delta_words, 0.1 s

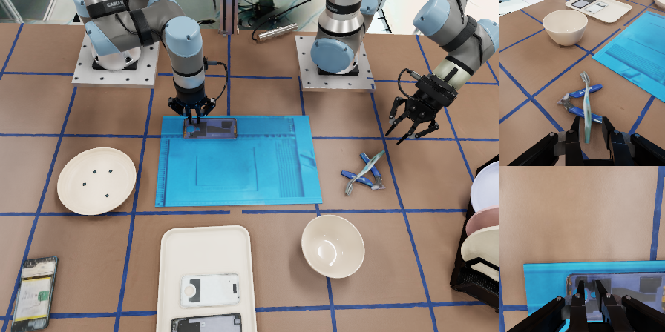R -112 786 581, 0 100 1, 100 0 4, 17. L 442 706 488, -47 76 -44, -69 -2 72, 32. Camera 814, 6 88 48, 100 -7 0

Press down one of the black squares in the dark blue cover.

R right 3 down 5 tipaway 0 close 1 L right 0 open 1
